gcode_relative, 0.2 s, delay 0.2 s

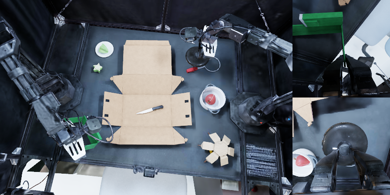R 227 -182 128, -2 15 -99, 100 -2 -3, 25. L -251 289 131, -23 -4 -97, -76 -62 21, 3. Camera -243 30 897, 29 2 -96, 10 -99 1

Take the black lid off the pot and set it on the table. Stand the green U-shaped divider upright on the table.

T1 G91 G1 X25.6 Y13.7 Z-5.5 A-0.1 B0.1 C-0.1 S0.0
T2 G91 G1 X-3.1 Y6.2 Z-2.9 A-4.0 B-2.9 C-2.7 S0.0
